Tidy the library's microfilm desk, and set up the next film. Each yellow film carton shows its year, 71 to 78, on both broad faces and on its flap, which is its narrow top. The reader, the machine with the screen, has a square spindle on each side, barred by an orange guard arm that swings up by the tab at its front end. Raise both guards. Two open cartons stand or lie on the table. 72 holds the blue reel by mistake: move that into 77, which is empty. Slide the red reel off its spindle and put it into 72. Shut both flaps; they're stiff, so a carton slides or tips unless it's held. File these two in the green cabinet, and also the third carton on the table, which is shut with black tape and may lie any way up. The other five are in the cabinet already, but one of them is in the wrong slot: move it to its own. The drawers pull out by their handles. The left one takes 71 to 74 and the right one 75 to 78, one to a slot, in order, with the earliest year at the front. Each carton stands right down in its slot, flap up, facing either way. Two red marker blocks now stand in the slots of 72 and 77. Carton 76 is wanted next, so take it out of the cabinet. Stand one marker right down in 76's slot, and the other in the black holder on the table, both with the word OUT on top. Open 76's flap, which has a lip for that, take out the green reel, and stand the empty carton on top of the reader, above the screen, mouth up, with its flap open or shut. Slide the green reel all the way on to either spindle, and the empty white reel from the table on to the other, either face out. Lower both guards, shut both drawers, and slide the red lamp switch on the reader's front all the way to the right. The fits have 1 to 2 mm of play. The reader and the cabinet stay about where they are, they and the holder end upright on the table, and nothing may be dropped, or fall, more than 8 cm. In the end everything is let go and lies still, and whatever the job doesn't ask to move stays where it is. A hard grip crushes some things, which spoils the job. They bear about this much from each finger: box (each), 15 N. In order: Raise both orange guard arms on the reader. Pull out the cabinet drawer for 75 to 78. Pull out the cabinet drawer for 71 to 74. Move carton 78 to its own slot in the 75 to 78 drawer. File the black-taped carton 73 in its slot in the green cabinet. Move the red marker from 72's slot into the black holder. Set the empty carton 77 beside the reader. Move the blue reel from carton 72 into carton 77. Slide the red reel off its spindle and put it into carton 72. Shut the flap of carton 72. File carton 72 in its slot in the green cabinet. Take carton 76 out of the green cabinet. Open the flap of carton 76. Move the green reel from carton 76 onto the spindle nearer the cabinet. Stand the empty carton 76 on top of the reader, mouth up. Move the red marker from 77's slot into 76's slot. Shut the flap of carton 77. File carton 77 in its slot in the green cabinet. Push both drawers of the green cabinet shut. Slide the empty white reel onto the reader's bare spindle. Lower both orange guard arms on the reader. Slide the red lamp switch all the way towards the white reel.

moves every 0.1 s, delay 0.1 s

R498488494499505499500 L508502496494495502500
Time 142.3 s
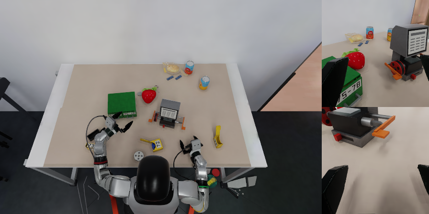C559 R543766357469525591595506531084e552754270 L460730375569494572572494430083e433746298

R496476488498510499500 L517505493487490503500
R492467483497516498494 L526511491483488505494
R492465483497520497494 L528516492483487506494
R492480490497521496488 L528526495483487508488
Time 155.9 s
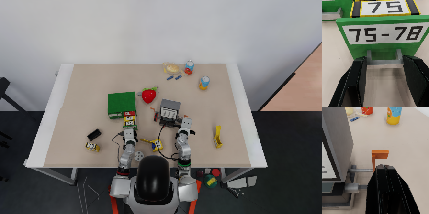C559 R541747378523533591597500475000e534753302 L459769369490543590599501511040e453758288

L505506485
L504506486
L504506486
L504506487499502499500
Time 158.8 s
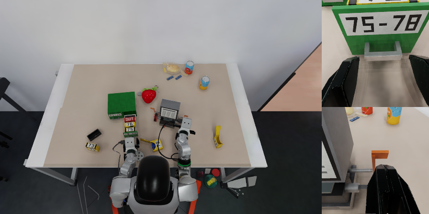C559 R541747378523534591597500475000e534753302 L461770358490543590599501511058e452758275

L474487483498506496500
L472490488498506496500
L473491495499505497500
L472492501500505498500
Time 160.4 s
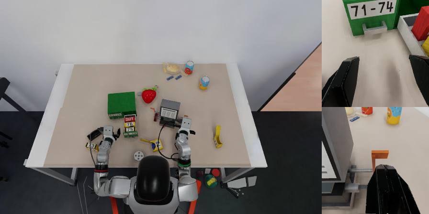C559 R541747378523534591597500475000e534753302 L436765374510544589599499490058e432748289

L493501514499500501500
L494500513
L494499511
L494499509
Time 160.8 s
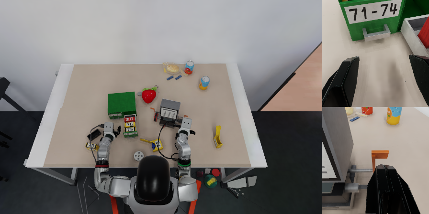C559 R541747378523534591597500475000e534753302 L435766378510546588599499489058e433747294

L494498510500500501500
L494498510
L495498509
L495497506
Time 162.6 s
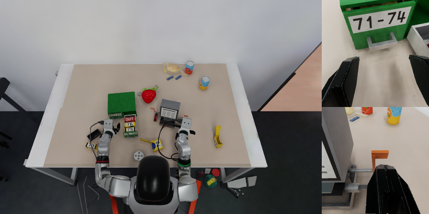C559 R541747378523534591597500475000e534753302 L434766384510545589599500489058e433746298

L502506507
L503506507
L503505509500501500500
L503506506
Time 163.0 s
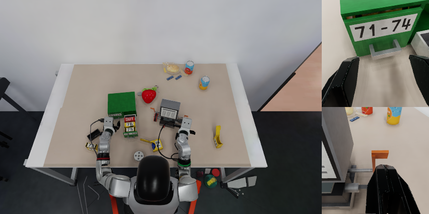C559 R541747378523534591597500475000e534753302 L434767387509545589599500489058e434745302

L504506505
L504504506
L504504508
L504504508
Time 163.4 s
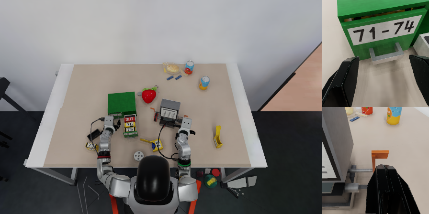C559 R541747378523534591597500475000e534753302 L434767389509545589599501489058e435744304

L504504504
L504504501
L504503500500502499495
L504502500500502499495
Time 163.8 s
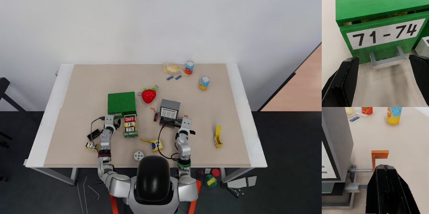C559 R541747378523534591597500475000e534753302 L434768391509545589599500489058e435744305

L504503500500501500494
L503502500499501500494
L502502500499501500494
L502502500499501500494
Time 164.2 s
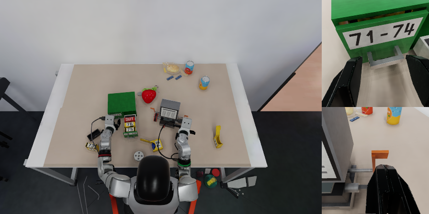C559 R541747378523534591597500475000e534753302 L435768391511545589599500488050e436744305

L500500501500500500494
L500499501501500500494
L500499501501500500494
L500499501501500500494
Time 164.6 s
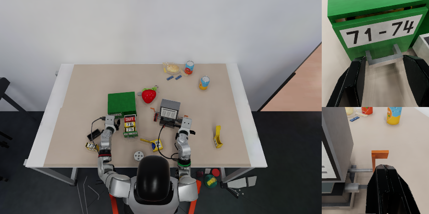C559 R541747378523534591597500475000e534753302 L435769391511546588599500487043e436744305

L500499500500500500495
L500499500500500500495
L500499500500500500507
hold
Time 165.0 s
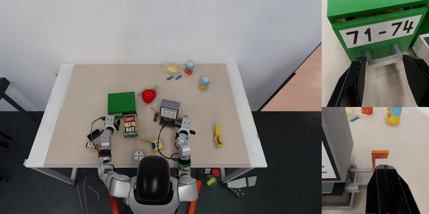C559 R541747378523534591597500475000e534753302 L435769391511546588599500487042e436744305

hold
hold
L502499488
L504499475
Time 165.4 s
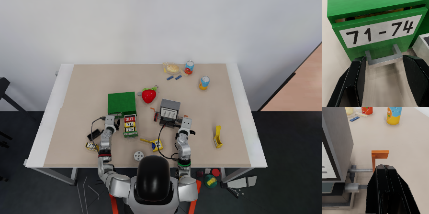C559 R541747378523534591597500475000e534753302 L435769390511546588599500487042e435744304

L505499464
L505499460500499499500
L505499459500498499500
L505498460500496500500
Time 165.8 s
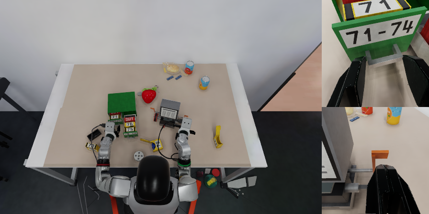C559 R541747378523534591597500475000e534753302 L436769378511545588599500487042e433748293

L502498474500496501500
L502498477
L501499478
L501499476
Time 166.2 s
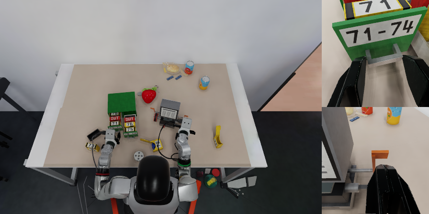C559 R541747378523534591597500475000e534753302 L438769368508546588599501490042e433750283

L500499483
L500498486
L499499487
L499499488
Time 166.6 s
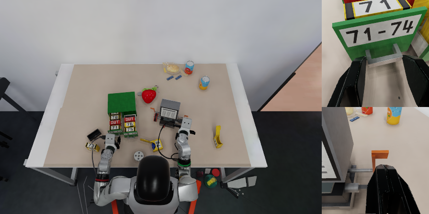C559 R541747378523534591597500475000e534753302 L438769361508546588599501490042e433750277

L499499490
L499499490
L499499490
L499499490
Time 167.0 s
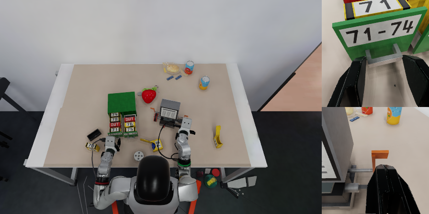C559 R541747378523534591597500475000e534753302 L439769358508546588599501490042e434750273

L498499492
L498499495
L497499497
L497499498
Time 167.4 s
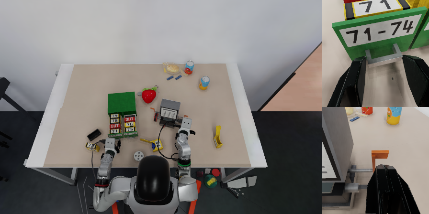C559 R541747378523534591597500475000e534753302 L439769356508546588599501490042e434749271

L497499498
L497499498
L497499498
L498499498
L498500499
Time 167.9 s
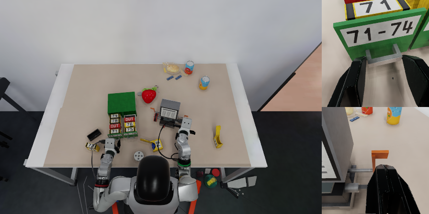C559 R541747378523534591597500475000e534753302 L439769356508546589600501490042e434749271

hold
hold
hold
L499501500500499500518
L499501500500499500518
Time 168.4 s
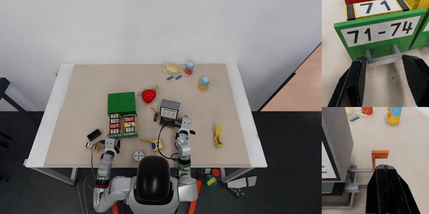C559 R541747378523534591597500475000e534753302 L438768356507544589600501491045e434749271

L501504498498500500511
L503505498
L503504499
L502502499
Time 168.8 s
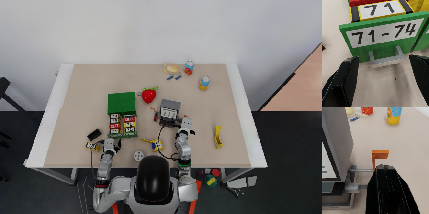C559 R541747378523534591597500475000e534753302 L438768356507545589600502492058e434749270

hold
L502495490
L502490480
L512478479499495500508
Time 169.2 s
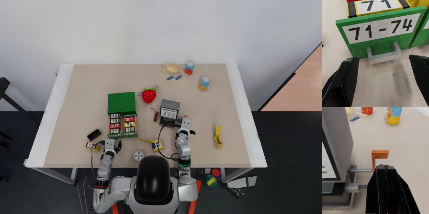C559 R541747378523534591597500475000e534753302 L438768354507546589600502491058e435749270

L522469485499491500508
L525461505498489500513
L522460521496489500510
L516471526493492500505e511504588
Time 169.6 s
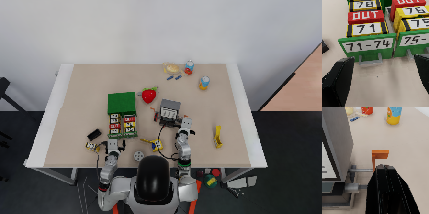C559 R541747378523534591597500475000e534753302 L444754353496543590600500505071e439752275

L513486522489496500500
L507499512491499499500
L508503506495501497500
L504504500
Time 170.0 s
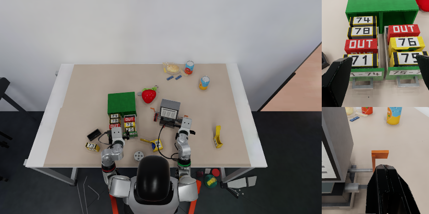C559 R541747378523534591597500475000e534753302 L448747361489549587599502511074e442752298

L504501501e496498499
L504501501e496498499
L503501501
L502501501
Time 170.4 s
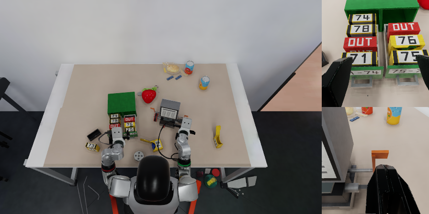C559 R541747378523534591597500475000e534753302 L448748361490550586599501511074e441752298

hold
hold
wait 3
L498496509495502499500
L496492519489505498500
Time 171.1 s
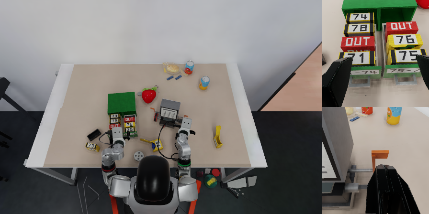C559 R541747378523534591597500475000e534753302 L448748361490551586599501510074e440750299

L490499527484505496500e462456520
L484511528481502495500
L489514521485500495500
L482514519489497499500
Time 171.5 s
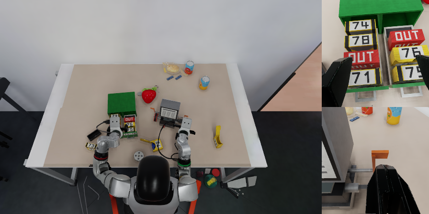C559 R541747378523534591597500475000e534753302 L445747370495564576600501505074e431738306

L483513518493497500500e496484509
L481510519495496501500e495483508
L484508516496497501500
L491504512498498499500
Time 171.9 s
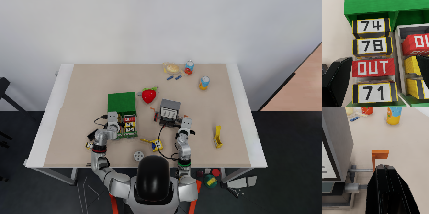C559 R541747378523534591597500475000e534753302 L440752376493572569600503508074e430733310

L491501510
L492499510500498499500
L492497510
L492497509500498500500e497488504
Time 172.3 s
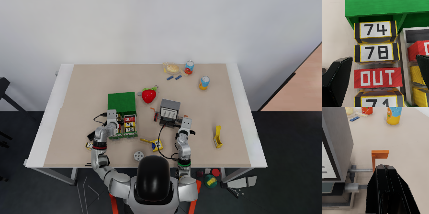C559 R541747378523534591597500475000e534753302 L438754380493574567600502509074e430730312

L493496509e497488503
L494496509
L497498509501499498500
L495496507
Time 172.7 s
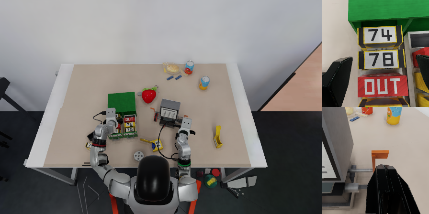C559 R541747378523534591597500475000e534753302 L436755382492575565599502510074e430727314

L496494505
L499493504
L499492503
L499492503
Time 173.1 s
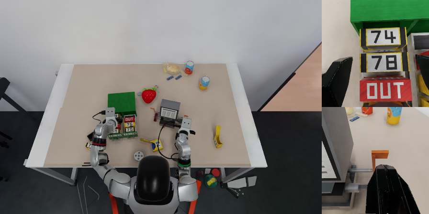C559 R541747378523534591597500475000e534753302 L435756383491576565599502511074e430726314

L500493503
L499493503
L500495502
L499497501
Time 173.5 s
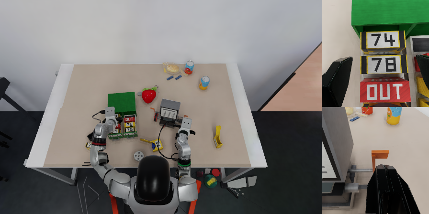C559 R541747378523534591597500475000e534753302 L435755383491575566599502511074e430726315

hold
hold
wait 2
L500506501
L500511501
